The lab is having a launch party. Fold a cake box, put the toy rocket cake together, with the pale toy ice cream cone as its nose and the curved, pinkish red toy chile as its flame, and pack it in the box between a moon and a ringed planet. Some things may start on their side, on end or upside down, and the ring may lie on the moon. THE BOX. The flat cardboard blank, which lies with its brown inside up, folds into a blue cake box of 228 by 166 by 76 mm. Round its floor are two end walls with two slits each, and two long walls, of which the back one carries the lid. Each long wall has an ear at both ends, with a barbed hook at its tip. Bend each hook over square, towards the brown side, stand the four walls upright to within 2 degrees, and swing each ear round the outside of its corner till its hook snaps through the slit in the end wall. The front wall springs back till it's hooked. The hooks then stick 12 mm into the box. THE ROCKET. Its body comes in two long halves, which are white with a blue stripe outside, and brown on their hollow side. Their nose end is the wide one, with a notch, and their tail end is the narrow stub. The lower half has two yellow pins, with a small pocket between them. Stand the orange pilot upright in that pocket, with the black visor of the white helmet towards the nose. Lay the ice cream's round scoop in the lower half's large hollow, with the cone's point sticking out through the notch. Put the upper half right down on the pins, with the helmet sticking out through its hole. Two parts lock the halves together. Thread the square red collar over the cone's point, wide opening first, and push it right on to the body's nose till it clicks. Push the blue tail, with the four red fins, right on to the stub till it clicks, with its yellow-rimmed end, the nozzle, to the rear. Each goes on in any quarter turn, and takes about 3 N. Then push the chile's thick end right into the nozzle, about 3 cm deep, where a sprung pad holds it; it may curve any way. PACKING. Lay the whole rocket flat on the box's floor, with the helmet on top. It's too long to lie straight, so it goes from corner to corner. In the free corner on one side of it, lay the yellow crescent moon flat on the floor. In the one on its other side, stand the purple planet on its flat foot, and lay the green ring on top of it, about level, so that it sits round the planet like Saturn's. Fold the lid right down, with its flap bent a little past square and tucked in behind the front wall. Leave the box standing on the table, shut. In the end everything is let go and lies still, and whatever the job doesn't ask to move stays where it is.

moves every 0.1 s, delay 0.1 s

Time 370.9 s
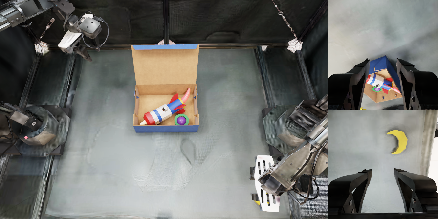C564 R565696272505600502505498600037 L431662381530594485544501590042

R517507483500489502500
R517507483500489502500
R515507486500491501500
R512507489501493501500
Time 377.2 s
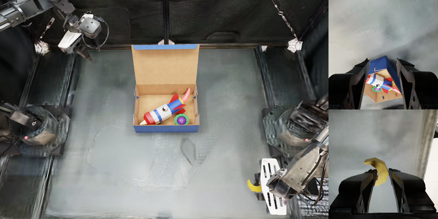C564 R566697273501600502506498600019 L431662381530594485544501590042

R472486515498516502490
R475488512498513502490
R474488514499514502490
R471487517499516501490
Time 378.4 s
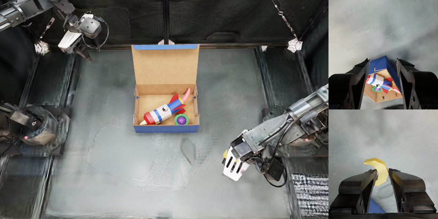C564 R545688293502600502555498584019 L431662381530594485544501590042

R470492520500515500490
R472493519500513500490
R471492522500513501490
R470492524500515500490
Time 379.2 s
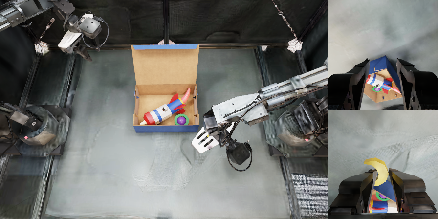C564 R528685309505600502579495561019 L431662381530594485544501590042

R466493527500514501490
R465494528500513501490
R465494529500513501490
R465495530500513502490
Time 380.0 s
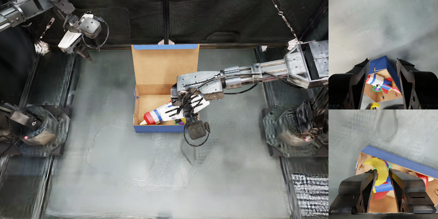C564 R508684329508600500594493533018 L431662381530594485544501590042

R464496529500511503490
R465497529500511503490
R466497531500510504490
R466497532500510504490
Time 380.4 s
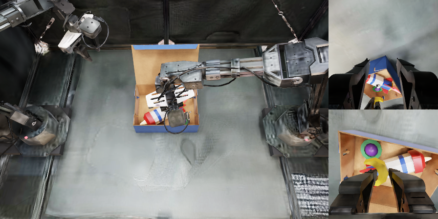C564 R498685340508600500598493521018 L431662381530594485544501590042

R467497530501510504490
R470498526501508504490
R474496522501507505490
R478495519501505505490
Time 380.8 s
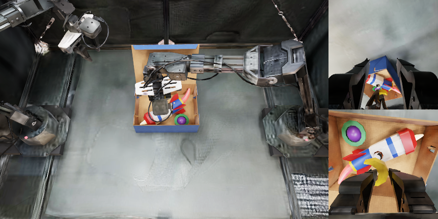C564 R488687349506600499599494510018 L431662381530594485544501590042

R480494516501504504490
R486493509500503504490
R488492509501503504490
R488492508501503504490
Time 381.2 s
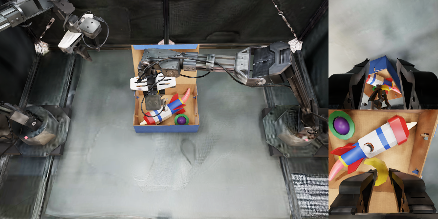C564 R484688353505600499600495506018 L431662381530594485544501590042

R488493509501503504490
R489493509501502504490
R489493509501502504490
R489492510501502504490
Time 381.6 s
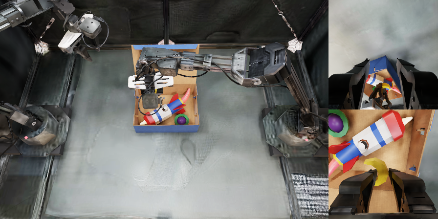C564 R482689356504600499600496504018 L431662381530594485544501590042

R489491509501502504490
R491491507501502503490
R494491504500501503490
R494490503501501503490
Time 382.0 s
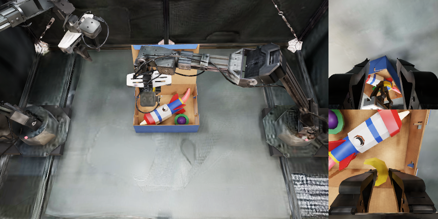C564 R481690357504600499600496502018 L431662381530594485544501590042

R494490503501501504490
R494490503501501504490
R495492502
R497492501
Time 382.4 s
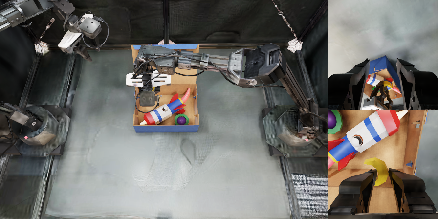C564 R480689357503600500600497502018 L431662381530594485544501590042

R498493500
R499494501
R499494501
R499495500
R499497500
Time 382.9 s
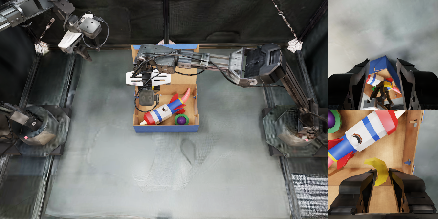C564 R479688358502600500600498501018 L431662381530594485544501590042

hold
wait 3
R500504499
R500508499
R500519499
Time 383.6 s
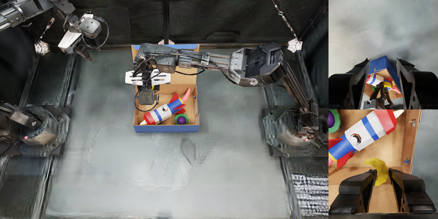C564 R479688358500600500600500501018 L431662381530594485544501590042

R502529499
R503536499
R504540499499500497490
R505536498499500496490
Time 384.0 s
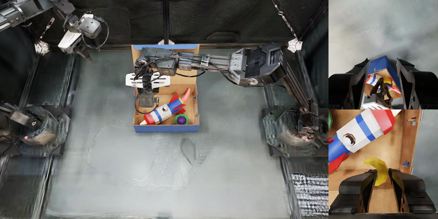C564 R478693358498600501600502501018 L431662381530594485544501590042

R506534497499500496490
R505533497499500496490
R506532498499500496490
R506525498499500496490
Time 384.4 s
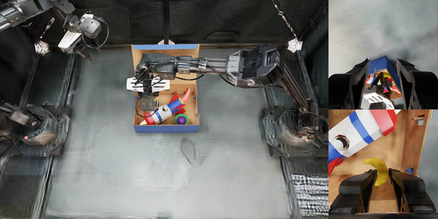C564 R477699358498600501600502501018 L431662381530594485544501590042

R506525498499500496490
R507524498499500496490
R507524498499500496490
R507523498499500496490
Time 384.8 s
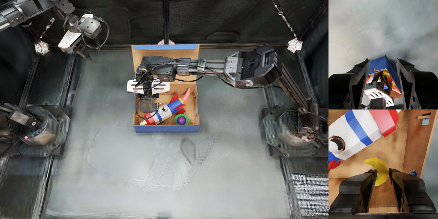C564 R477702358498600501600502501018 L431662381530594485544501590042

R507524498499500496490
R507523498499500496490
R507522498499500496490
R507522498499500496490
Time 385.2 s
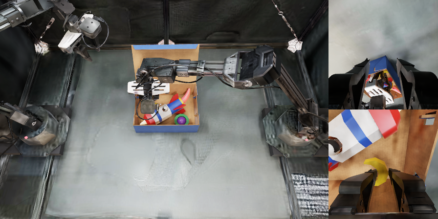C564 R477704358498600501600502501018 L431662381530594485544501590042

R507519498499500496490
R508518498499500496490
R507517497499500496490
R508517498499500496490
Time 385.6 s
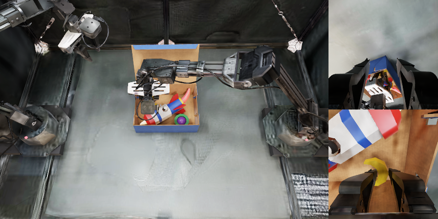C564 R477705358498600501600502501018 L431662381530594485544501590042

R507516498499500496490
R505513498499500497490
R503507498
R502504499
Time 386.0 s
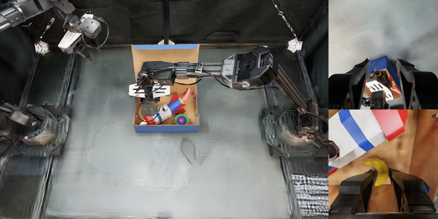C564 R479708358500600500600500501018 L431662381530594485544501590042

R501502500
hold
hold
hold
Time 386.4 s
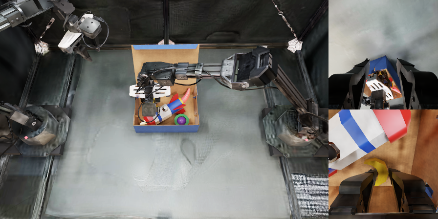C564 R479709358501600500600499501018 L431662381530594485544501590042

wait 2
L509497506500500500494
L518495511500500500494
R500499501500500500514 L529492516500500500490
L536490517500500500492
L538490517
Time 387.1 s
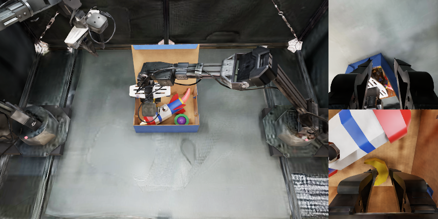C564 R479709358501600500600499501026 L437660385530594484543501590032

R500499500500500500494 L539491516501501499492
R500499500500500500493 L541492514501501499493
L542492513
R499498500 L542494510501500500492
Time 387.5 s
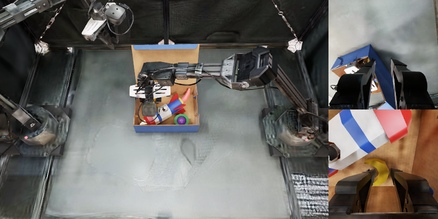C564 R479709358501600500600499501025 L451658390530594484543502590023

R500498500 L542494509501500499492
R499496500 L543495507501501499495
R499492500 L543496505501501499493
R499487500 L544497502501500499494
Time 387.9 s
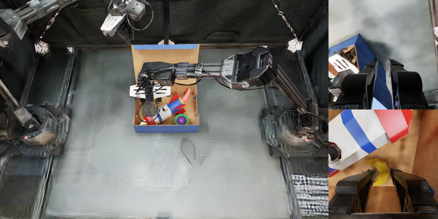C564 R480709357502600500600498501025 L465658394530594483543502590014

R499485500 L544497501
R499476500 L544498498
R499469499 L543499497
R499466499501500503500 L537498495
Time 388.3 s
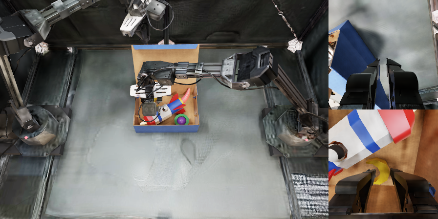C564 R481707357504600499600496501025 L480660394529594483542503591009

R501460497501500503500 L526496496502501498491
R502454495501500503500 L517494497502500498491
R504452489500499505500 L510492499
R503454484499498507500 L506491500
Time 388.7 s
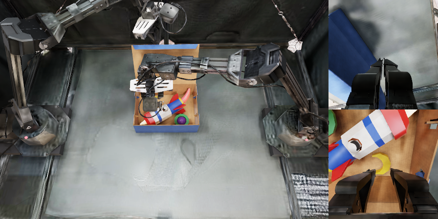C564 R482697357503600499600497501025 L488662393529594483543503590000

R503464472495498511500 L503492499
R504473464492498515500 L502492499
R503482460491499518500 L502492499
R503484459491500520500 L502493499
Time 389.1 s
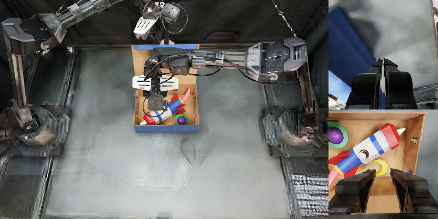C564 R483686349490599493599511501025 L489662393529594484543502590000

R503488461492502520500 L502493499
R505489462492503520500 L501494500
R505492463493505520500 L500494501
R505493465493506520500 L500495501
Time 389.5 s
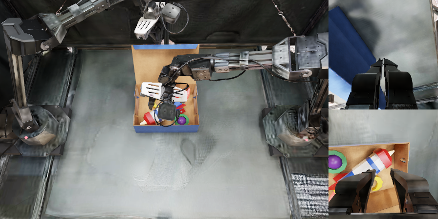C564 R484683336466593484594534496025 L489661393530594484543502590000

R505496466494508519500 L500495500
R507498468495509519500 L499498500
R507501470497510518500
R508504473498512518500
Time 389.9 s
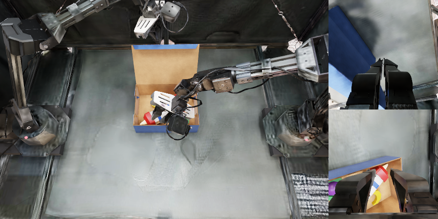C564 R485682325444581483583554485025 L489660393531594485543501590000

R509508476500514516500
R511512480502515515500 L499502500
R511515483505514513490
R510517487507514511490
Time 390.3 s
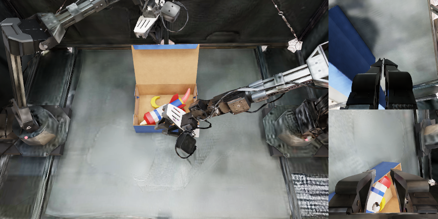C564 R487684318426567494566570474022 L489659393531594485543500590000

R512522493509516508486
R514527496511515505491
R513528500513514503491
R512527502513513502500
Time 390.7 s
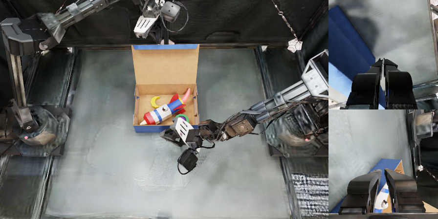C564 R490689315419557514552581472002 L489659393531594485543500590000

R510522503511510501500
R508517505509506500500
R506513507507504500500
R505511507506503500500
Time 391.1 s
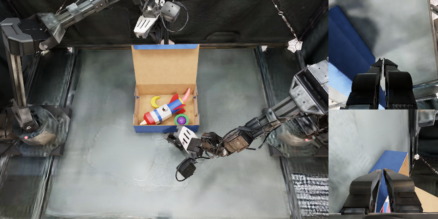C564 R492694317421553530548585476000 L489659393531594485543500590000

R505509505505503500500
R505508505503502500500
R504505505
R503505507
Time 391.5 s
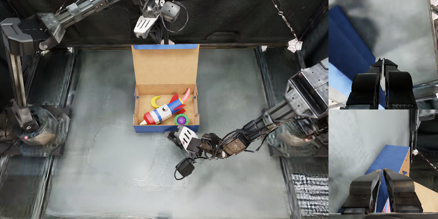C564 R493696319421551535546586478000 L489660393531594485543501590000

R504505506
R504505505
R504505503
R504505502
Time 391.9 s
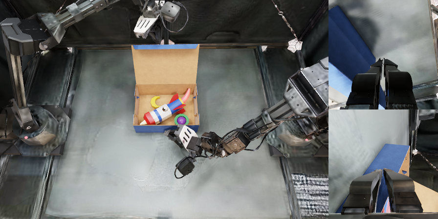C564 R493696320421550535546586479000 L489660393531594485543501590000

R503504501
R503503501
R502503501
R501503501
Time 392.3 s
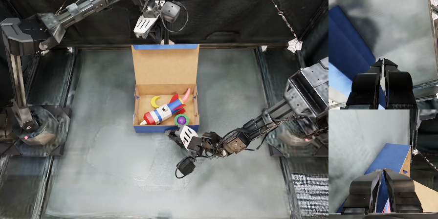C564 R493697320421551535546586479000 L489660393531594485543501590000

hold
hold
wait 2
R500500503 L501499498
R500500505 L501498495
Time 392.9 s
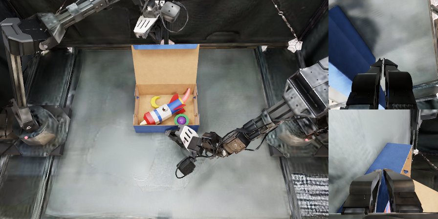C564 R494697321422551535546586479000 L489660393531594485543501590000

R500500507 L500496490
R500500509 L501494485
R500499506 L502488477
R500499503 L501485472
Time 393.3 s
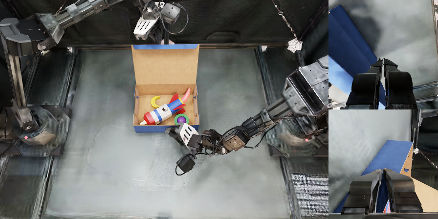C564 R494698323422551536547586479000 L489660391530594484542502591000

L501483466
R500498499 L501484461
R500498500 L502486455
R500498501 L503489453499502499500
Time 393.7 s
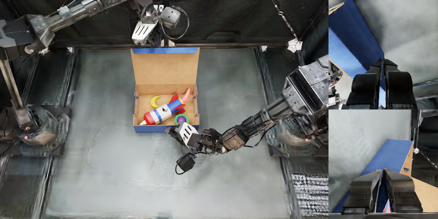C564 R494698324422551536547586479000 L489655381530594485541501591000

R499497500 L503494452
R500497500 L502497453
R500497500 L502502453
R500498500 L502505452
